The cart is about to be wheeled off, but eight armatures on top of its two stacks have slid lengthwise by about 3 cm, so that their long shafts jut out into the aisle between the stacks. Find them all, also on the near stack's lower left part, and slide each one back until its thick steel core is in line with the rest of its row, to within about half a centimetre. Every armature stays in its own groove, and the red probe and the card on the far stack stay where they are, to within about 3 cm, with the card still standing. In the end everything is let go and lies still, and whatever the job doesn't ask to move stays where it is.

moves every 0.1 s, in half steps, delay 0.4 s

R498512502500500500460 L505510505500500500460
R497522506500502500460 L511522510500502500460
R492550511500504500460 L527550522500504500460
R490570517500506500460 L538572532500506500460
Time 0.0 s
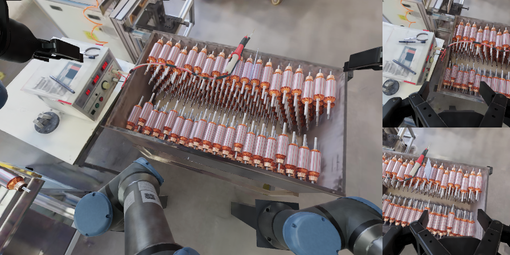C569 R597589319503588547600500492088 L419591335505588547600498492087

R485602522500506500460 L556600544498506500460
R484618526500508500460 L564616549498508500460
R482632530498508500464 L571628555498508502465
R482630530498508500480 L571628555500508502481
R480630529498508500492 L571628555500508502493
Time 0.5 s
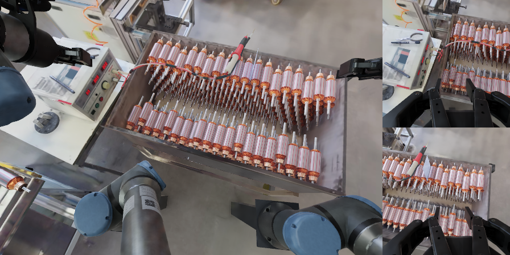C569 R596599322505588547599500489042 L424601339506588547599499490040

R480630529500510500500 L571628555500510500500
R480632529500510500500 L571630555498510500500
R482632530500508500500 L571628555498508500500
R482632528498508500500 L571628555498508500500
R482632528498508500500 L571628555500508500500
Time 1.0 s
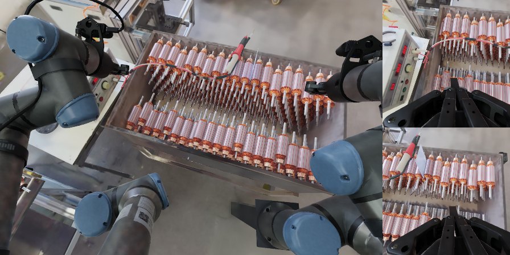C569 R592628328508589545599500483000 L440629352508589546599500483000

R482630528498510500500 L569630554498510502500
R482630528498508500500 L569628552498508502500
R484612524498508500500 L560610547498508502500
R485596520500506500500 L553592542
R490564513 L534560529500504500500
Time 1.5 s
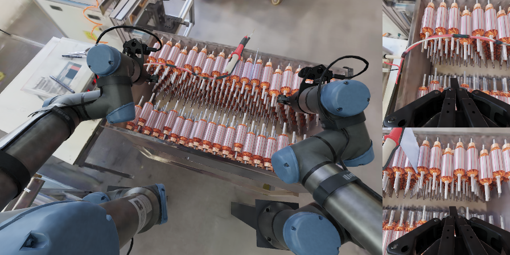C569 R587659335511589544597500476000 L456659365512589544597499476000

R493544509 L523540520
R497518504 L509516507
R500508502 L505506505
hold
hold
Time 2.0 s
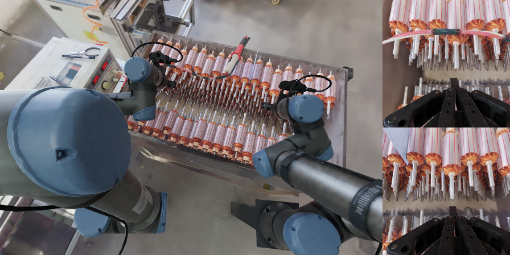C569 R584681340513589544596500471000 L468681374513589543596500471000

R506516503 L506516503
R509534505 L513534506
R511542510 L514542512
R508538513 L510536518
R507522521 L507520523
R507508525 L508508527
